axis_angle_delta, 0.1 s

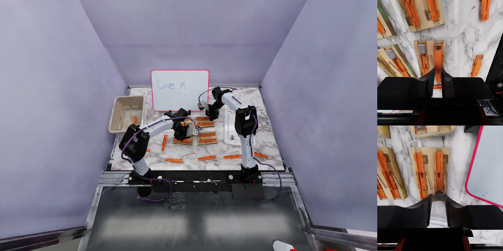R 421 -123 38, -7 47 -88, 100 7 -4, 35. L 245 79 59, -7 -40 -91, -99 13 2, 18. Camera -169 40 957, 49 0 -87, -1 -100 0

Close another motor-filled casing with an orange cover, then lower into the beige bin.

right position: 0.2 -0.2 3.7; rotation: 0.08 -0.89 -0.45 0.8; gripper: 3.6
left position: 0.1 0.0 -0.3; rotation: 0.77 -0.52 0.38 1.8; gripper: 0.0
